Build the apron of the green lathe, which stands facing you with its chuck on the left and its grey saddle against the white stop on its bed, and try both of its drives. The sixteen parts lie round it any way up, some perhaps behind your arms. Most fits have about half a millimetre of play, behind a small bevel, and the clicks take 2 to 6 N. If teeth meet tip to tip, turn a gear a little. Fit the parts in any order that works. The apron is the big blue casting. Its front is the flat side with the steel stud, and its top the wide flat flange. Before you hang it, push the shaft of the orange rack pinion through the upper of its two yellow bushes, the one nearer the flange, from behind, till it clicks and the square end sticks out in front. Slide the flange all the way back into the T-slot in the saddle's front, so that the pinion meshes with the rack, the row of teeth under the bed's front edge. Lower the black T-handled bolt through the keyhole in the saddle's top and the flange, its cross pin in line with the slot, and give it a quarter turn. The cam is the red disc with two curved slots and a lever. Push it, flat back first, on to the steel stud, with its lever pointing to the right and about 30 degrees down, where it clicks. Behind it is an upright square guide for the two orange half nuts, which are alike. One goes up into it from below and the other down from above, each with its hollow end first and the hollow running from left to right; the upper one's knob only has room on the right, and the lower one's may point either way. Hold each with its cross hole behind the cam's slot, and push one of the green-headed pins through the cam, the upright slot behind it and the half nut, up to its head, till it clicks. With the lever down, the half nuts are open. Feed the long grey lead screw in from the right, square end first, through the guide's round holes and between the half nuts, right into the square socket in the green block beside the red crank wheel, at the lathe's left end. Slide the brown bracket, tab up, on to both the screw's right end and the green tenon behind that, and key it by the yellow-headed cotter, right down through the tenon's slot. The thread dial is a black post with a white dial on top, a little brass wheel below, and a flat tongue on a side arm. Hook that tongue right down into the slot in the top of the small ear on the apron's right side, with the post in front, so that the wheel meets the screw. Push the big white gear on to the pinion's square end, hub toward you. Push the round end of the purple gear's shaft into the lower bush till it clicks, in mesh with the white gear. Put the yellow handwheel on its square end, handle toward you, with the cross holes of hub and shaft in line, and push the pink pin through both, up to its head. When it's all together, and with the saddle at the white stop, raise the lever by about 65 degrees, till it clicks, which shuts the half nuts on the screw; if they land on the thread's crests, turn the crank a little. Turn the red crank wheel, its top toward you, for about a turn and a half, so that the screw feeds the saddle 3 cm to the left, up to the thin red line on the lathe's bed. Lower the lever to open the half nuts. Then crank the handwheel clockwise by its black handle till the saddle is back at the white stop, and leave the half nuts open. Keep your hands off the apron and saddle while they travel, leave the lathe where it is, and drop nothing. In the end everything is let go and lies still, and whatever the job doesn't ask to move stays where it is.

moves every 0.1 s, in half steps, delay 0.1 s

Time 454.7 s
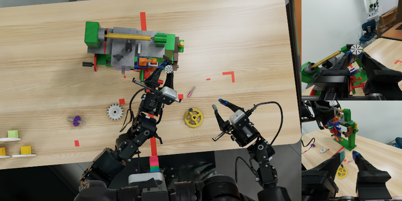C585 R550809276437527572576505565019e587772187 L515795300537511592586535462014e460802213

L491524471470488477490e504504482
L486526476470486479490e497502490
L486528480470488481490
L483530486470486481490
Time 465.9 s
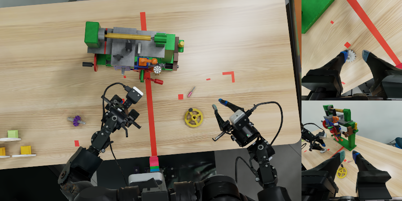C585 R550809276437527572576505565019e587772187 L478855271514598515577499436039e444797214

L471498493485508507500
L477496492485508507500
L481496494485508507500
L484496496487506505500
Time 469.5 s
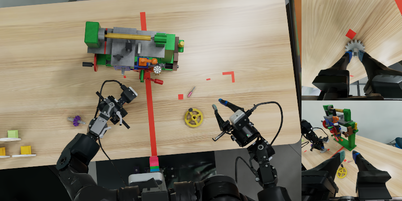C585 R550809276437527572576505565019e587772187 L470862268503600495569494428016e442793222

L503440510517490490490
L502454518530486485490
L505468511530484481490
L505470509530484481490
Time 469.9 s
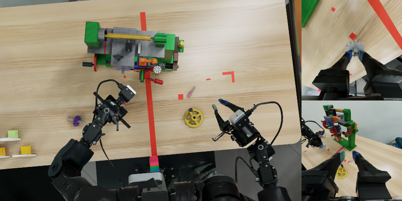C585 R550809276437527572576505565019e587772187 L472853270511599509573498432016e437792218

L503468510530482483490
L503468510530484483490
L505468513530484483490
L503470510528484483490
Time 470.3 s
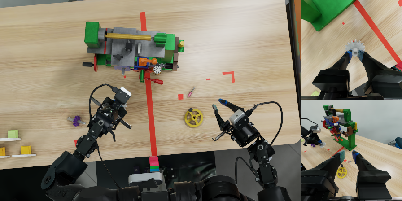C585 R550809276437527572576505565019e587772187 L474846274523591535582501442016e433791209

L503468510528484481490
L501468510530482483490
L501470510530482483490
L505470509528484483490
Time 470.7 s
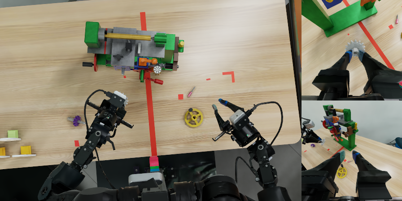C585 R550809276437527572576505565019e587772187 L476839277530577556588500453016e432791201

L503470510528482483490
L503468512530482483490
L505470511530484483490
L507470511528484481490
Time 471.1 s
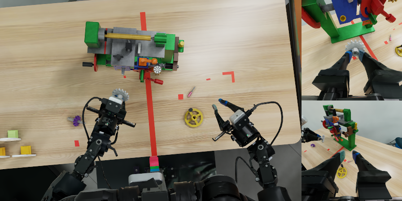C585 R550809276437527572576505565019e587772187 L476832280530559575593498464017e434792195

L505472511528482481490
L501472512528482483490
L501476510528482483490
L501474510528482483490
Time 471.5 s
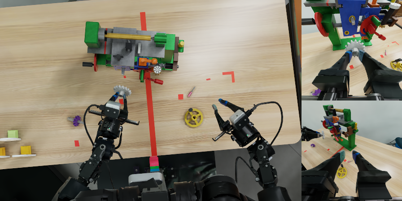C585 R550809276437527572576505565019e587772187 L478825283528537589596492474017e438794190

L503474510528482483490
L503474510528482483490
L503474512528482483490
L501476512528484483490
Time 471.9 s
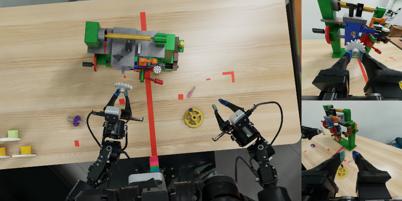C585 R550809276437527572576505565019e587772187 L479819285521516596597484482017e445797189

L501480514524486484490
L500484518517488488490
L500492520509494493490
L498496520
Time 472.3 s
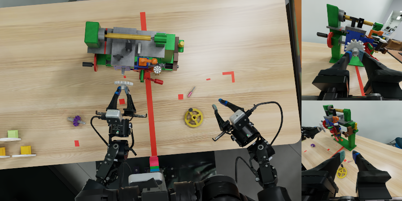C585 R550809276437527572576505565019e587772187 L480815288513499599597477488017e452800189

L496500518
L499500514
L497500508
L498500504
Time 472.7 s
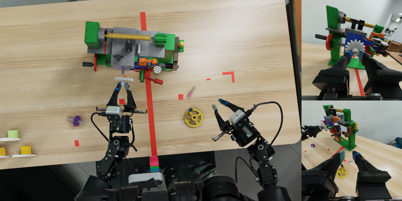C585 R550809276437527572576505565019e587772187 L480815290512498599597477488017e452801192

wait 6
L498500502498500502490
L496498504498502504490
L498496504497502506490
L496496504497502508490
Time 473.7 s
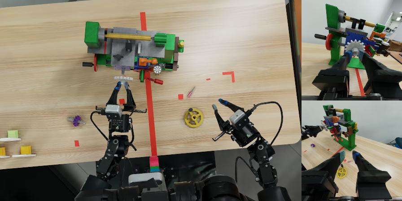C585 R550809276437527572576505565019e587772187 L480815291513500599597478488017e452801192

L497496506
L499498506498502504490
hold
hold
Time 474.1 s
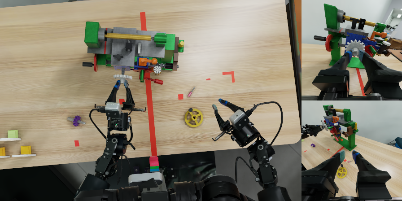C585 R550809276437527572576505565019e587772187 L479815292514503599597480487017e451800193

hold
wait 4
L500500500500500502490
L500502502502500504490
L502500504
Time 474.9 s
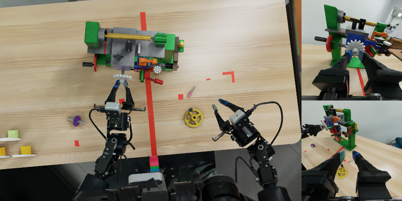C585 R550809276437527572576505565019e587772187 L479814292514503599597481487017e451800193

L504502504
L504502504
L502502504
L504502502
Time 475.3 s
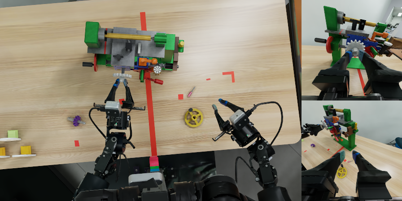C585 R550809276437527572576505565019e587772187 L479814293514502599598482487017e451801194

L504502504
L504502504
L501500506
L502502504
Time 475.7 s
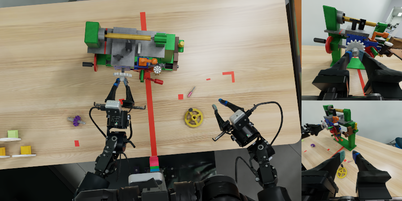C585 R550809276437527572576505565019e587772187 L479814294514502599598482487017e451801194

L502500504
L502502504
L501502506
L502502504
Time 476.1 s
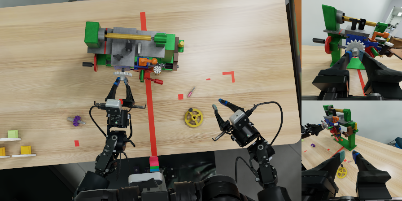C585 R550809276437527572576505565019e587772187 L479814294514503599598482486017e451801195

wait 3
L500500500
L502498500
L502498504
L501502508
L501500512
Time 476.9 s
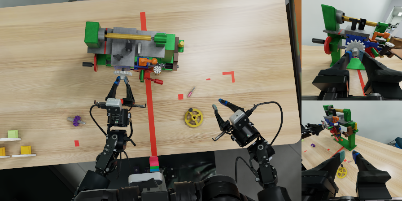C585 R550809276437527572576505565019e587772187 L479815295514503599598482487017e451801196

L501502512
L501500510
L501500508
L501500506
